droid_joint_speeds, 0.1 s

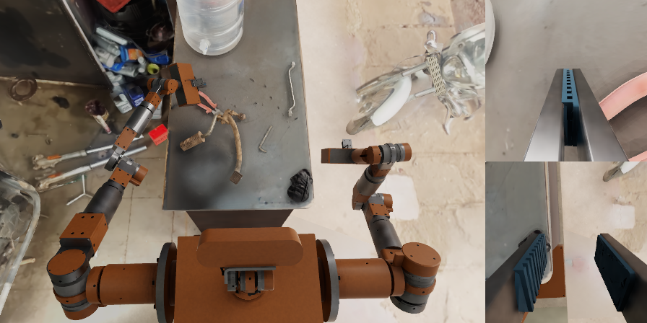R joints 137 -82 -88 -125 12 152 7, 380 -323 209, 34 -1 -94, -5 -100 0, 37. L joints -140 -92 127 -39 -49 45 70, 776 154 38, 46 -49 -74, -89 -23 -41, 0. Camera -9 14 1246, 34 -2 -94, -2 -100 1

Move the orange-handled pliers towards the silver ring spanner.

[0.00, 0.00, 0.00, 0.00, 0.00, 0.00, 0.00, 0.59, 0.05, 0.04, -0.08, 0.03, -0.26, 0.09, 0.30, 1.00]
